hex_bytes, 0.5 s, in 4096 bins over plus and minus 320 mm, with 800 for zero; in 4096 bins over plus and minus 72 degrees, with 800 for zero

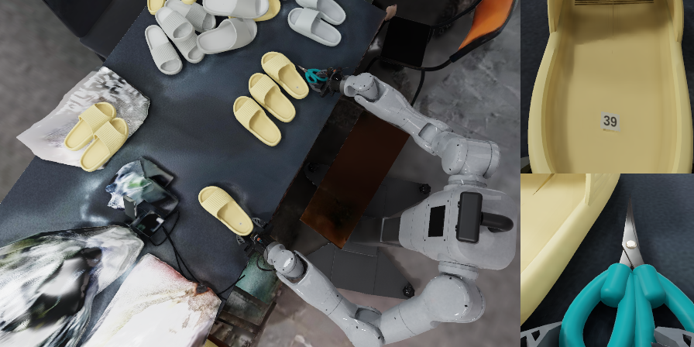R 236 1345 681, -67 59 46, 57 0 82, 46. L -58 1340 51, -62 59 52, 65 0 76, 71. Camera 1355, 0 98 20, 100 0 0

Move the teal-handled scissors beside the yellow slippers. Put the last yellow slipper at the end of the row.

8A77F87878007FA800FBF86A8077B48018058069D3
